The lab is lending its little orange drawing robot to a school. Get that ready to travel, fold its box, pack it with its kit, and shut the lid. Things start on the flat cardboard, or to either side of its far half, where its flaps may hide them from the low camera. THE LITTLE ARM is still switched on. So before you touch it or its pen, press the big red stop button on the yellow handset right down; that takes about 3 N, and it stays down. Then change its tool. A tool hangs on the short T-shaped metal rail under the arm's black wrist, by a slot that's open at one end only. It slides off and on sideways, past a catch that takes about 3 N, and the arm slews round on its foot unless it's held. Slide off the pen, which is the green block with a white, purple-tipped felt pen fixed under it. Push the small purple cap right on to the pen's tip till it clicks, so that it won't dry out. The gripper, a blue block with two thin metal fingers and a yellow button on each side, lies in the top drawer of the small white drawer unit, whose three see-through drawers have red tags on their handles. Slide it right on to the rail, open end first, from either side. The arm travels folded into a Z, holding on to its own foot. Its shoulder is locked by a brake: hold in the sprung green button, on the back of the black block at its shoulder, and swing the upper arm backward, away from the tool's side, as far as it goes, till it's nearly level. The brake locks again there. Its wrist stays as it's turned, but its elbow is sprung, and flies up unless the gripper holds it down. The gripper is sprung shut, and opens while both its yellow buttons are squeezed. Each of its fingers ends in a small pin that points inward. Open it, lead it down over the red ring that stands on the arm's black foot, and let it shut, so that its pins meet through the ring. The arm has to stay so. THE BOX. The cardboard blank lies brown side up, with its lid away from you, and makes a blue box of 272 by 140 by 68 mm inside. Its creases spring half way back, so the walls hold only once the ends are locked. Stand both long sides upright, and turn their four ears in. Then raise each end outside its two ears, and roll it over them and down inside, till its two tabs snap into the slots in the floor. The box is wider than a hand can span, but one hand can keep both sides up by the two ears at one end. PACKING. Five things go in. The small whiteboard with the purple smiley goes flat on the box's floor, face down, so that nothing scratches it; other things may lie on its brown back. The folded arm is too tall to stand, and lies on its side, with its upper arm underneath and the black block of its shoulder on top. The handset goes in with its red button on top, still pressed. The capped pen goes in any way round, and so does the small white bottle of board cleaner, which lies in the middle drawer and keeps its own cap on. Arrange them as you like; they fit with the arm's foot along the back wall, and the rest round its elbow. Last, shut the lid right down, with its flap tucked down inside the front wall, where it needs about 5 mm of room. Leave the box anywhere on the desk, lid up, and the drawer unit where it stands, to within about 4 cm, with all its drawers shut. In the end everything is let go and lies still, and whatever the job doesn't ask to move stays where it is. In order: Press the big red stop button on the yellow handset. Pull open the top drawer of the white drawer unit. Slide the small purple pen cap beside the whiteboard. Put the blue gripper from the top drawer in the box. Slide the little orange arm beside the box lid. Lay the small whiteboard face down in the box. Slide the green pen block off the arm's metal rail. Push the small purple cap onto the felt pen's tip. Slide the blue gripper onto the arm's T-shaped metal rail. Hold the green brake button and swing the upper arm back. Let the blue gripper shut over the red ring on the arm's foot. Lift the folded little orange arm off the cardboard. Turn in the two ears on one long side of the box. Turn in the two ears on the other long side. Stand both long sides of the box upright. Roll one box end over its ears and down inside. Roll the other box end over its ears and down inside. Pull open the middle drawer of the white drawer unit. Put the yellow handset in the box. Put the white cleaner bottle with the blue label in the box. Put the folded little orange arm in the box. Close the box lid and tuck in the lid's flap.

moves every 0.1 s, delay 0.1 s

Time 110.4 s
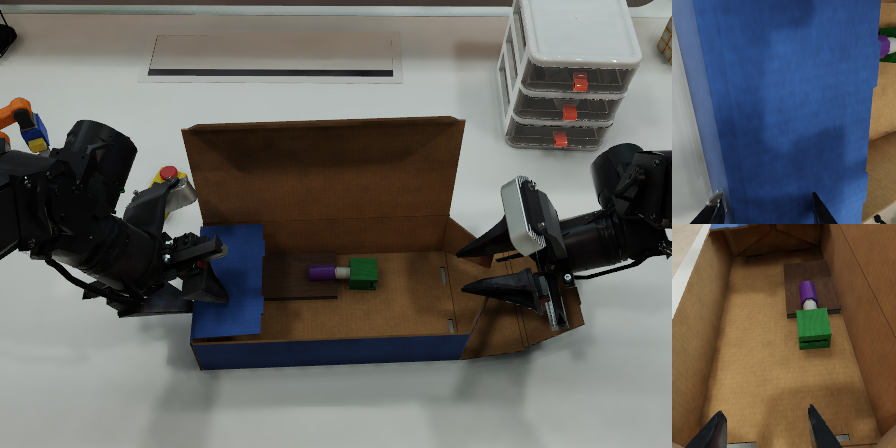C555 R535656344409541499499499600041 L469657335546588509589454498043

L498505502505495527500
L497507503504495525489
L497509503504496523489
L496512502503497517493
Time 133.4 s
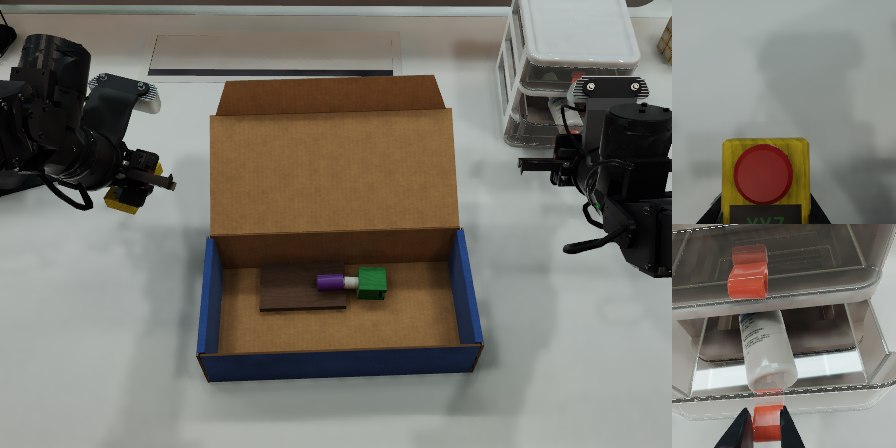C555 R576655388506549587600500493015 L444654373516588544595499467038

R497501460 L543459469499493494490
R496500461 L550470470498492493490
R496499461 L553475472498490493490
R497497477 L556481476498489493490
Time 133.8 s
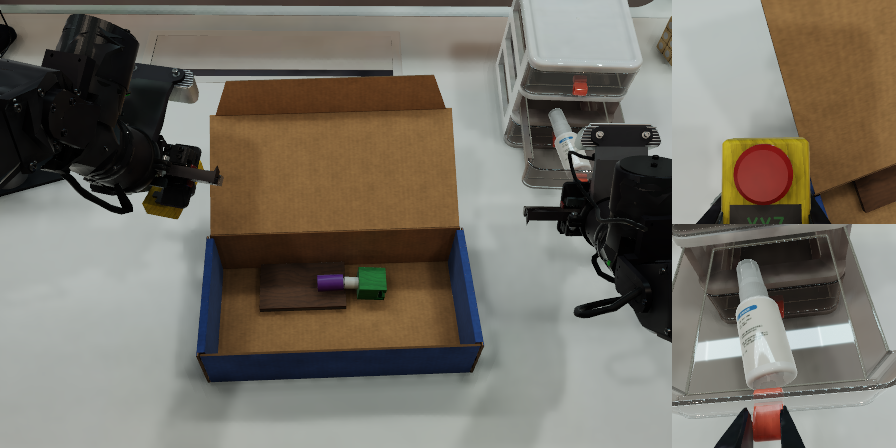C555 R575657372507551586600499493015 L462641360521589542596490473038

R498494494 L557484479499489492490
R499492502502500500526 L559488483500489492490
R499491503503500500526 L560493485499489492490
R499487505505500500519 L560501488499488492490
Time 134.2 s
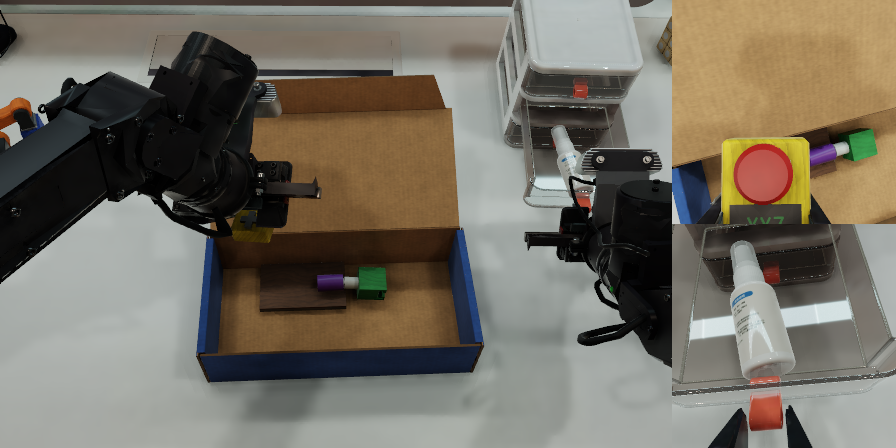C555 R575660366507555583600498493028 L486638350524588540597482482038

R499481509508500501500 L561505490499489492490
R500483508506500500500 L561510495499489492490
R500487506504500500500 L561513499500489492490
R500492503 L558520504500490493490
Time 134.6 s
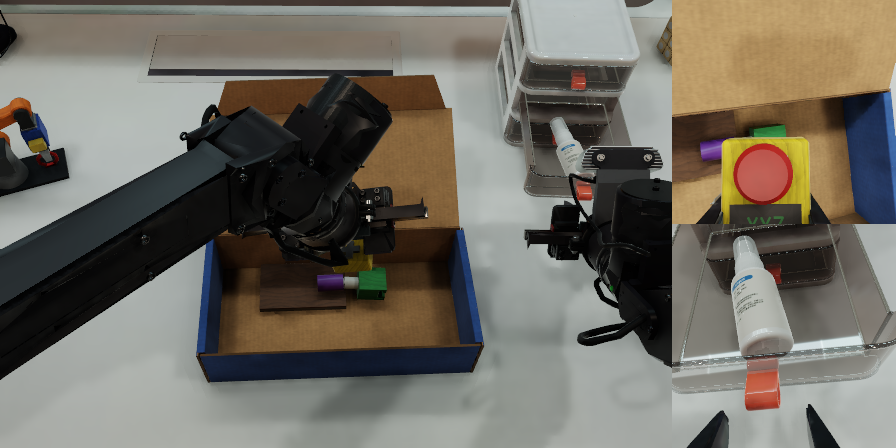C555 R574658367507553585600499493039 L510643344527589538596474494038

R500497501 L556524507501491493490
L534526508502494495490
L513526508503496496490
L503523510504497497490
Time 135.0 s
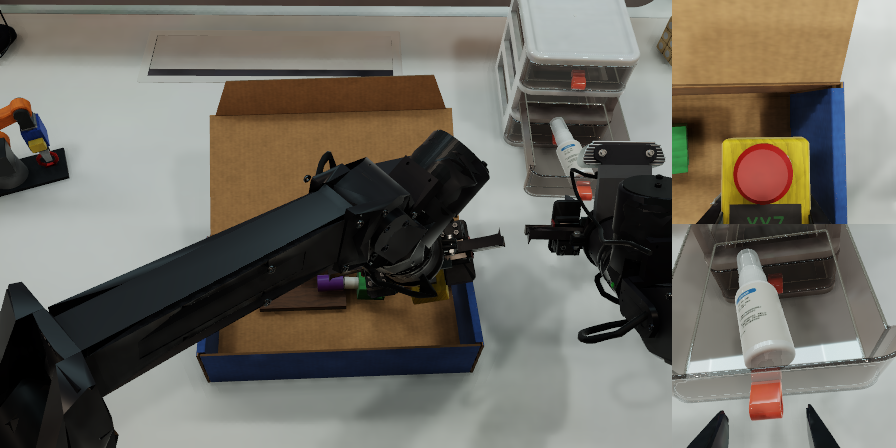C555 R574656368507551585600499493039 L527657343528589537595470501038

L502523511504497497490
L503518510504498497490
L503514509504498498490
L503507509504498498490
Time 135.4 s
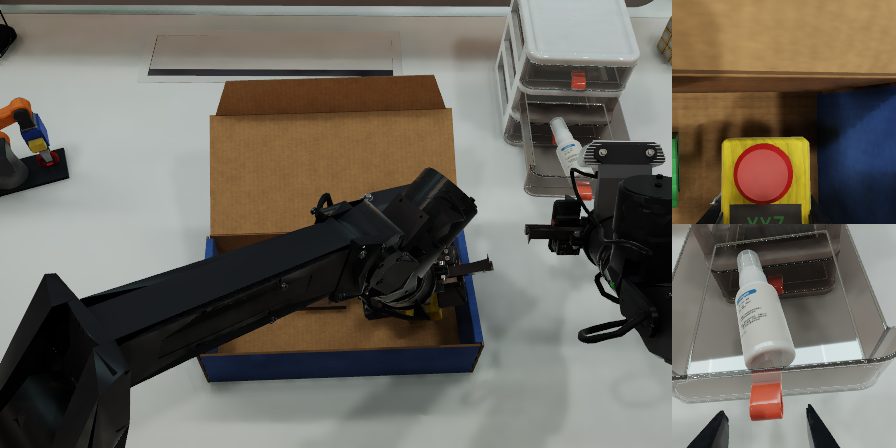C555 R574656368507551586600499493039 L526668343528588538595469502038

L503504508504498498490
L503499508503499498514
L503496507503499498508
L502496506
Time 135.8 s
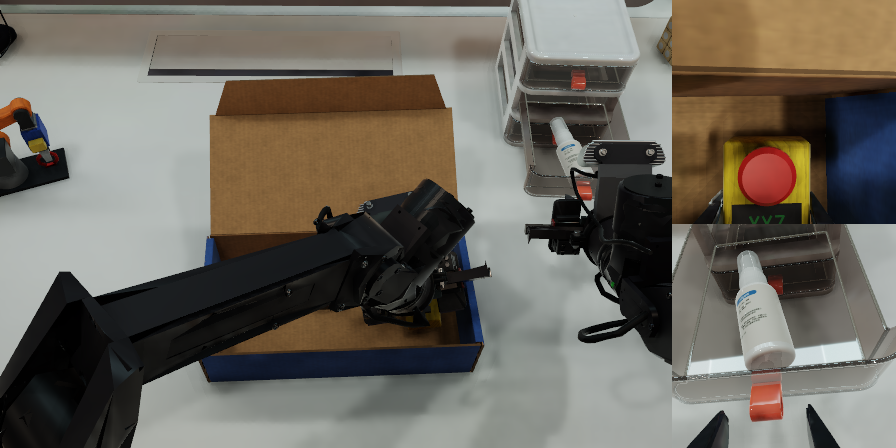C555 R574656368507551586600499493039 L527670344528588539595468502043

L501496506
L501496505
L501496505
L501496505
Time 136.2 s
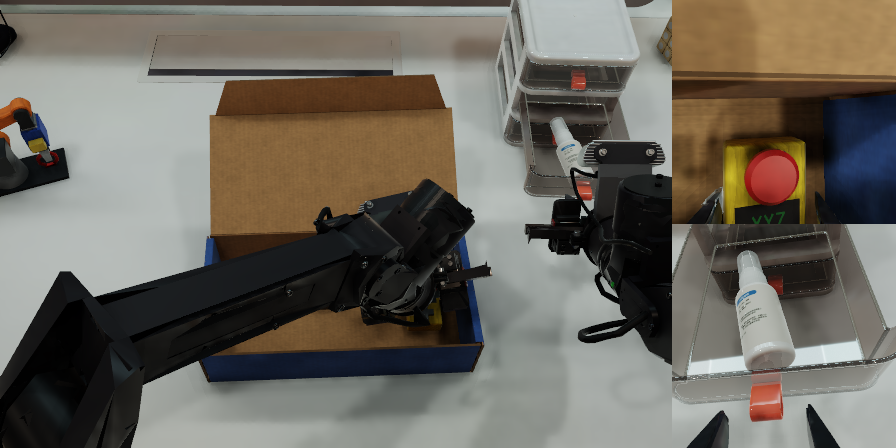C555 R574656368507551586600499493039 L527670344529587540595468502045

L500497504
L500497503
L501498502
L501498501
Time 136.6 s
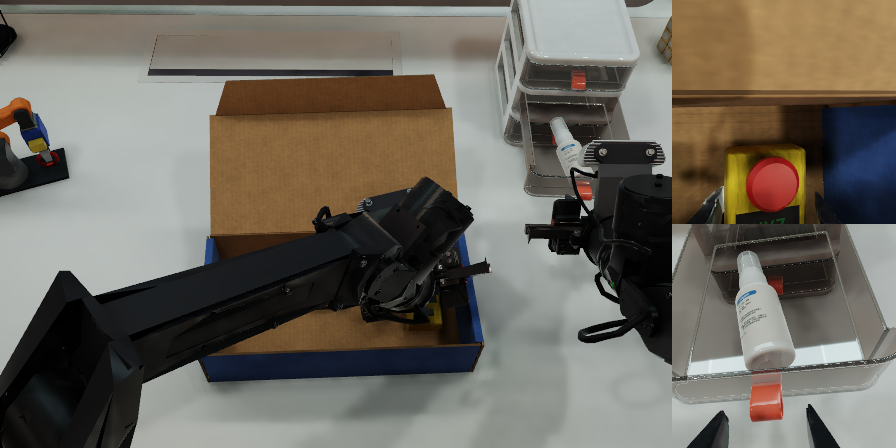C555 R574656368507551586600499493039 L527670345529587541595467502045

hold
hold
hold
R500483495 L497491496
R499466490 L494483491
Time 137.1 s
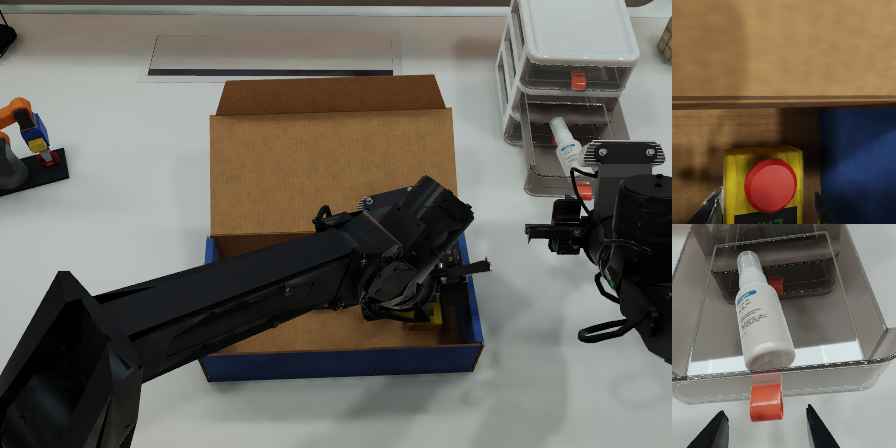C555 R574655368507551585600499493039 L527670345529586541594467502045

R500463503488501501507 L492474489
R501474517474501502507 L492470489
R503490519464501503500 L492467488
R502504514460500504500 L492463487
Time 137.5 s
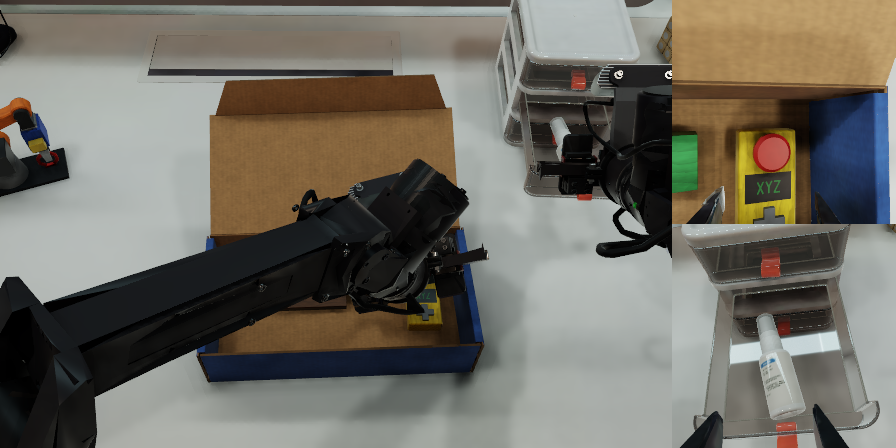C555 R574638374507562578600499492045 L524660343529586542594467502045

R502512501472500503500 L469469499504498503512
R500514490486500502500 L446478511508496505512
R500510492494500501500 L433488520512495507507
R499505498 L432491524513495507500
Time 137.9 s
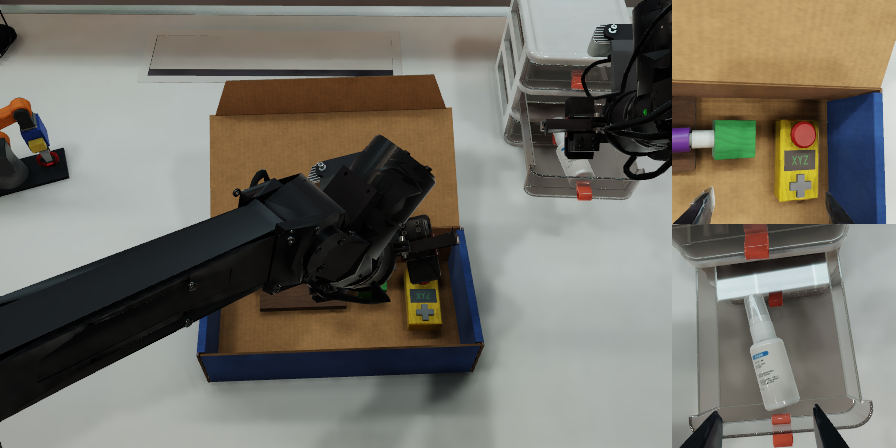C555 R575639376506582558600498492045 L511649343525584547595470504056

R499505498 L436493522514497507500
R499505499 L438495522514497506500
R500504499 L436498523514497507500
R500503499 L436499523514497507500
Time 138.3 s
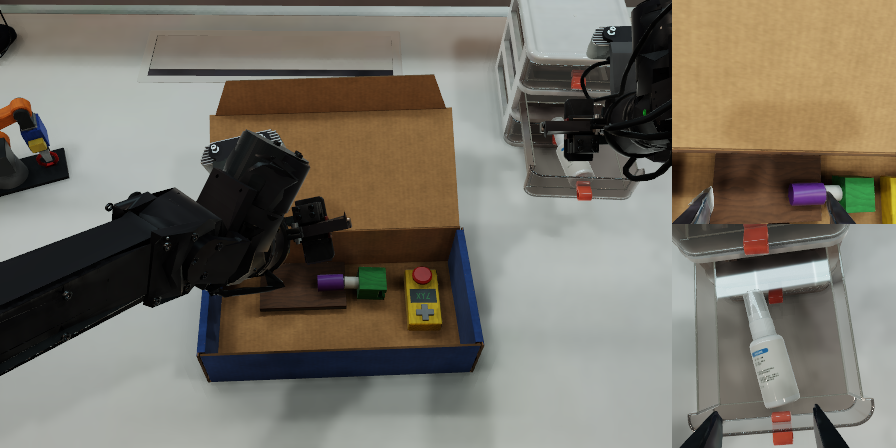C555 R575639376506582557600498492045 L485648351514577562597477506057

L436501522515497507500
L437501523515497506500
L438502523515497507500
L439503523514498506500
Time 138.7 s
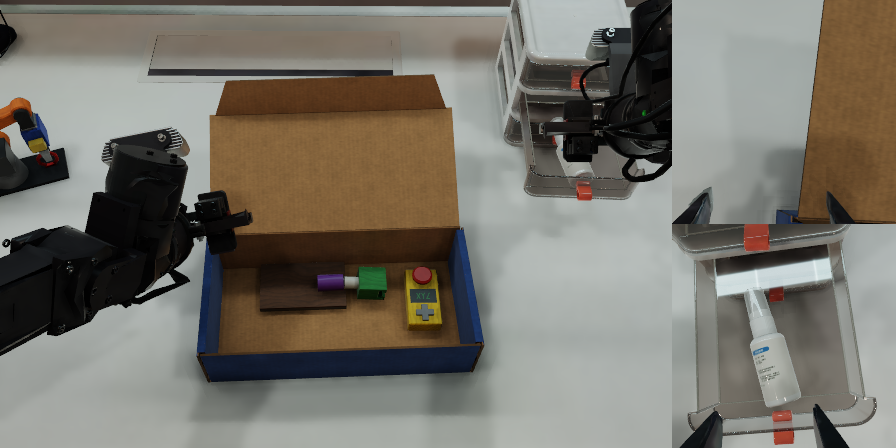C555 R575640376505582556600499493045 L458650359503567574598485510057

L440505522514499506500
L440506522514499506500
L441509522514499507500
L441511521514499507500
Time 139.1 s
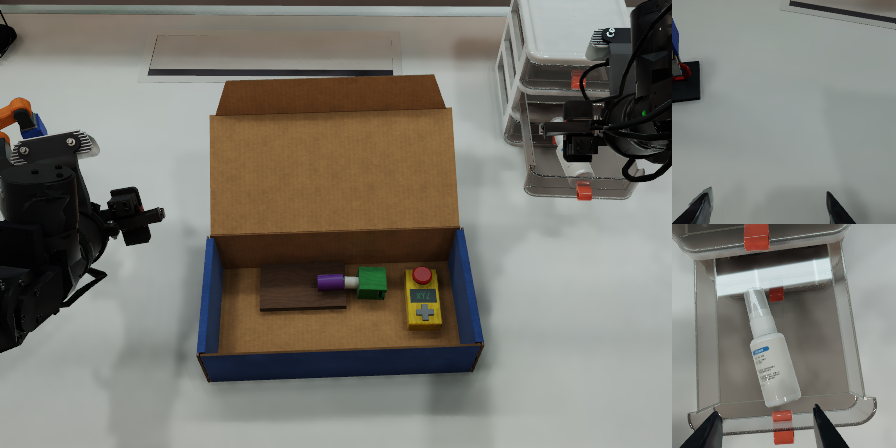C555 R575640376505583556600499493045 L433653366493554584599491514057

L442513521514498507500
L443514521514499507500
L444518520514499507500
L444519519514499507500
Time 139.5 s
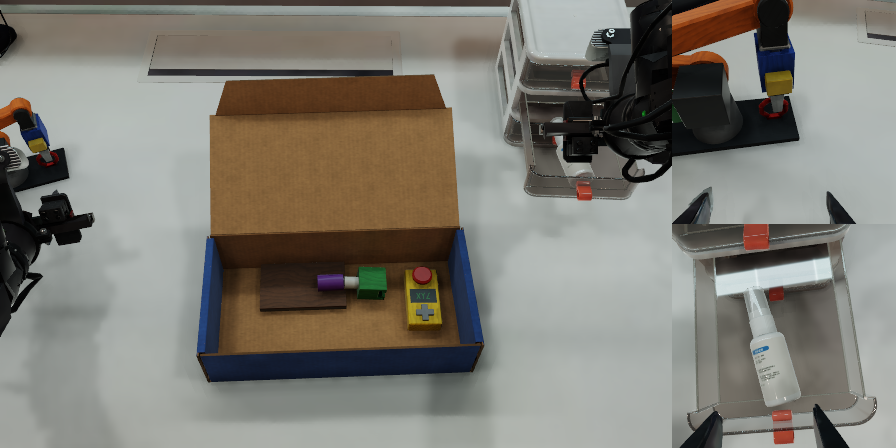C555 R575640376505583556600499493045 L408661374483540590598497519057

L469508513510501504500
L492497506506502502500
L506493504504503501500
L506498502501503501500
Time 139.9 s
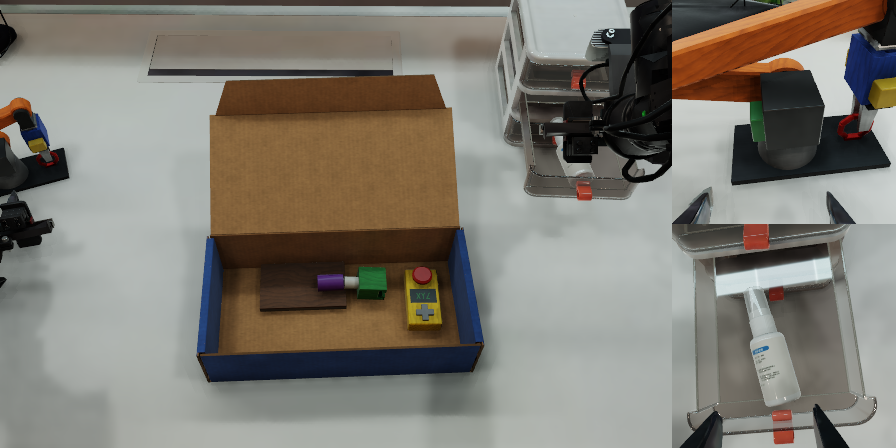C555 R575640376505583556600499493045 L396665377479530593598499522057

L504500501
L502501500
L502501500
hold
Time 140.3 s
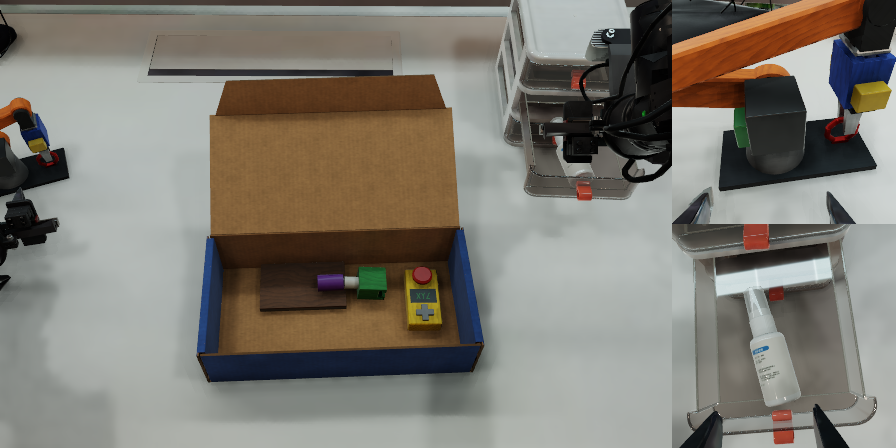C555 R575640376505583556600499493045 L397665378481529594598500520057

hold
hold
R500512507499494500500
R500525515497487500500
R499530519497484500500
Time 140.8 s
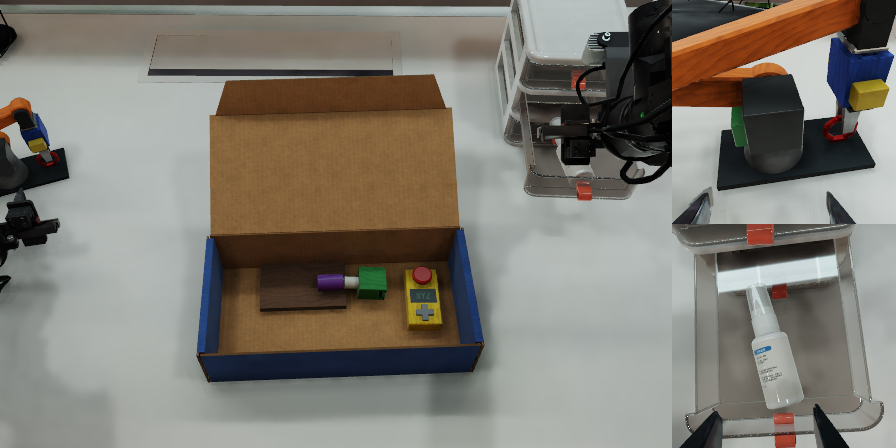C555 R574643377502584554600499497045 L397665378482529594598500519057

R499526520499484500500
R498518518501490500500
R496514516502495500500
R496509513502498500500
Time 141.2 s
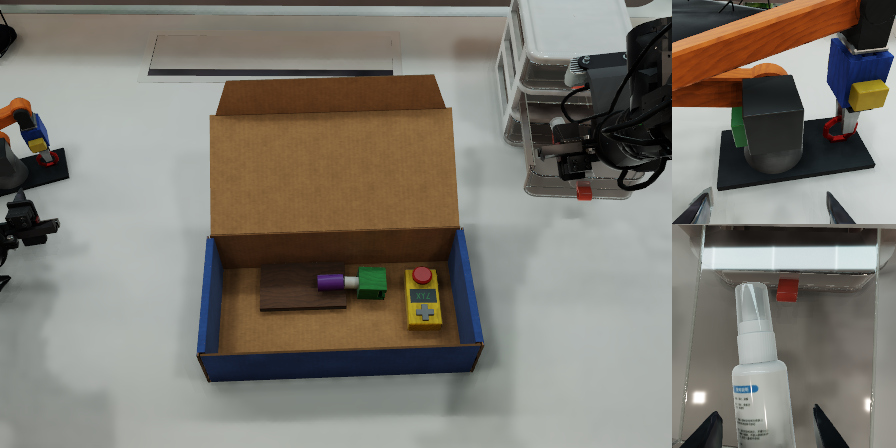C555 R575655383494586550599501510045 L397665378482529594598500519057

R497506512
R497501508
R498498505
R498497503502499499469
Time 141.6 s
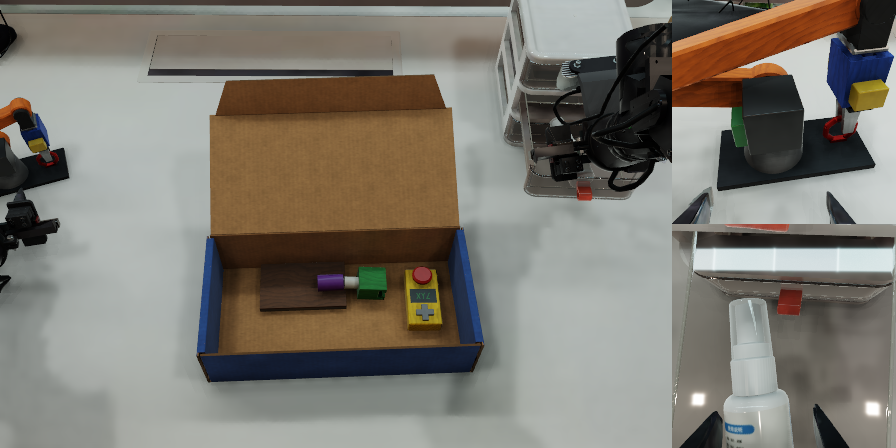C555 R575658385494586551599501511045 L397665378482529594598500519057

R498496503502499499469
R499497502501499499481
R499497502501499499486
R499497502501499500486
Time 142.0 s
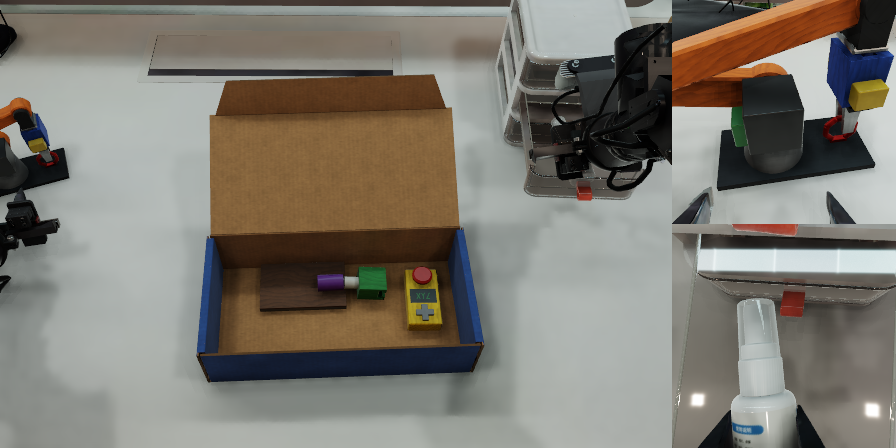C555 R574658386494586551599500512029 L397665378482529594598500519057

R500498501501499500486
R500498501
R500498501
hold
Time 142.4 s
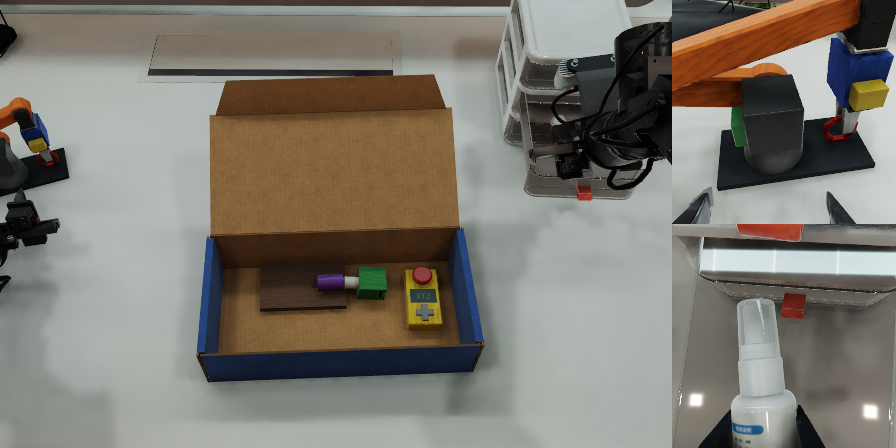C555 R574658386494586551599500512029 L397665378482529594598500519057

hold
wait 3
R499492495
R499484490
R499475491
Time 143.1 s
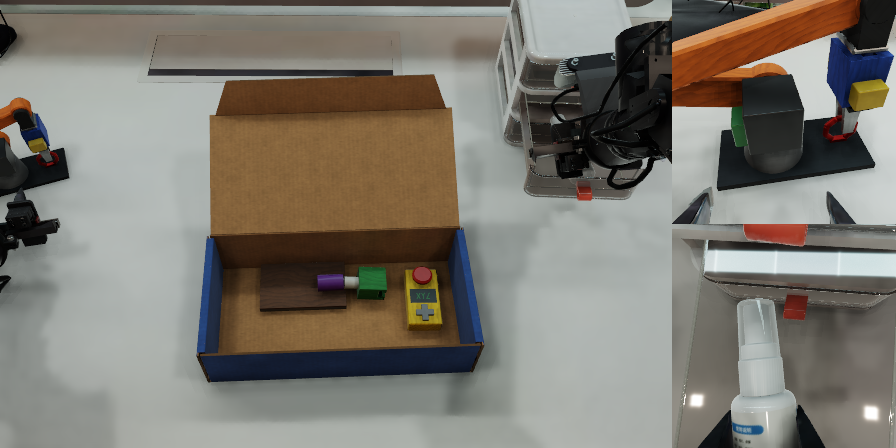C555 R574656385493585552599500513029 L397665378482529594598500519057

R500473495
R500473496
R500472495
R499484476499503500490
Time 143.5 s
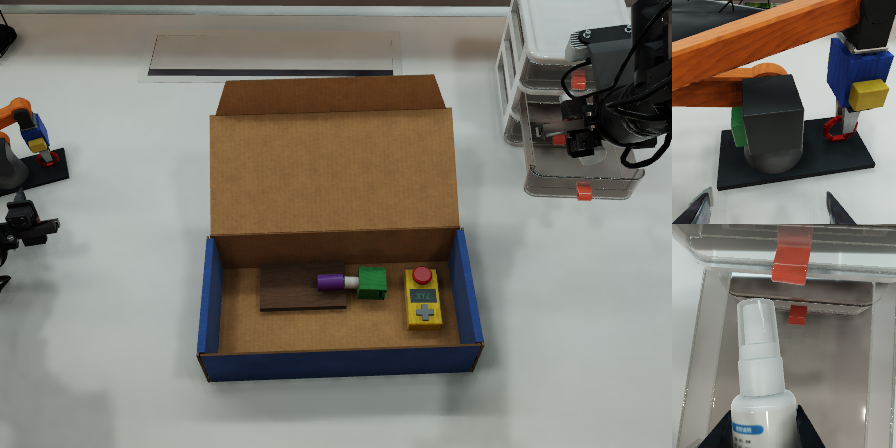C555 R574646385493585553599500513029 L397665378482529594598500519057

R498496457499506500490
R498501449500509500490
R498499452502509499490
R499498453502509499490
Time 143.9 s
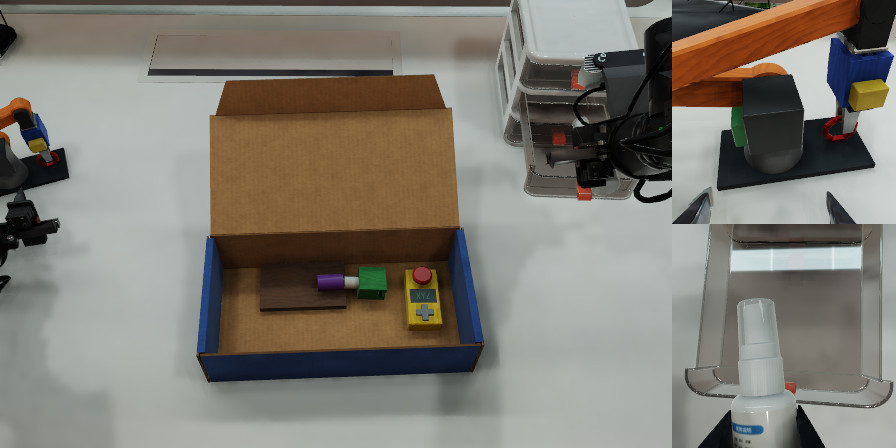C555 R573643368497585552600500507029 L397665378482529594598500519057

R499500453502509500490
R499501452502510500490
R499501452502510500490
R501514473501507499490
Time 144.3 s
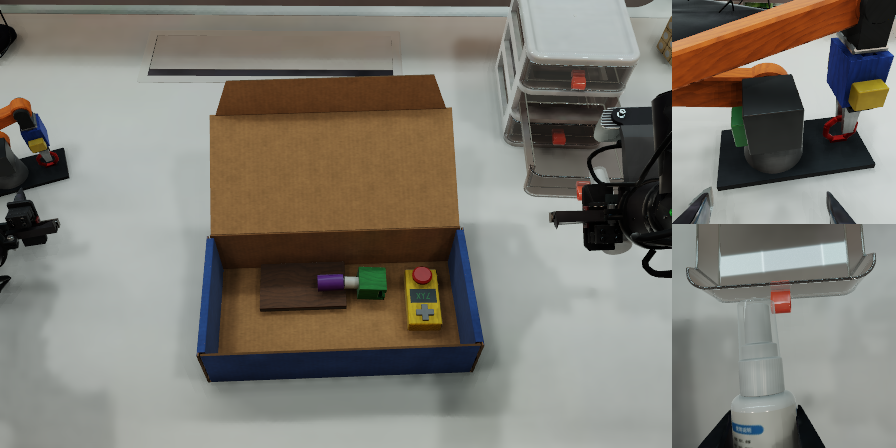C555 R572642349502584555600500497029 L397665378482529594598500519057

R502529494500504499490
R502538504
R502538505
R502522504
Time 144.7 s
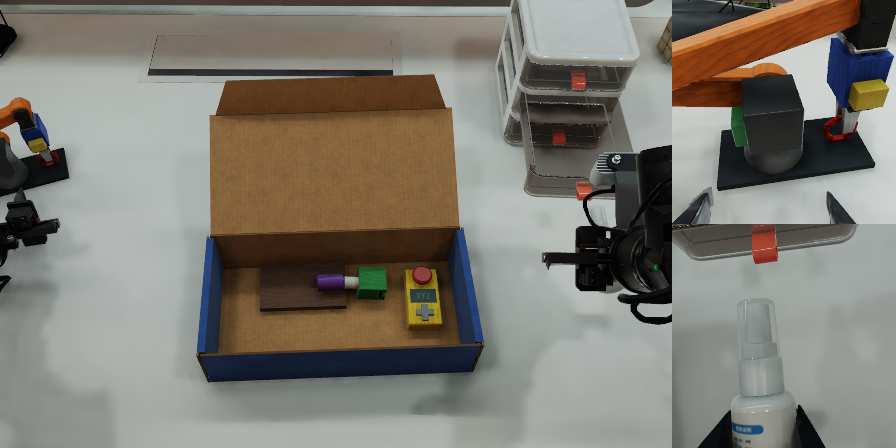C555 R572652345504584554600499493029 L397665378482529594598500519057

R502508502
R502501501
R502502499
R502503499
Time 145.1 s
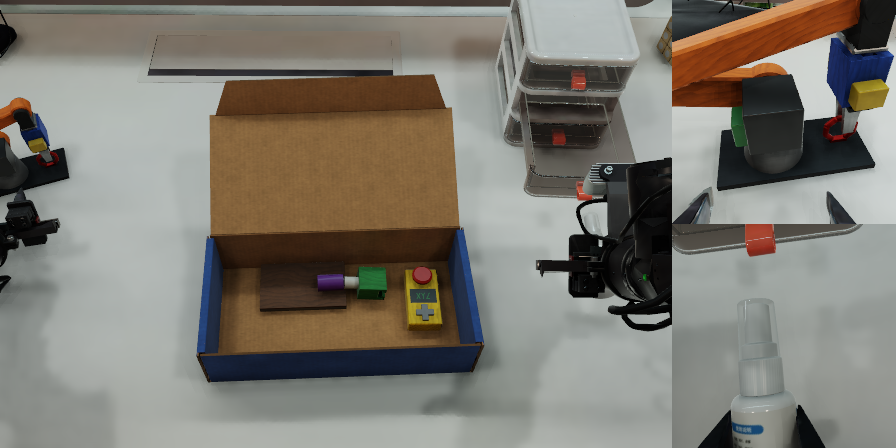C555 R572656346504583555600499493029 L397665378482529594598500519057

R502503499
R501502499
R501502499
R500502499
R500502499
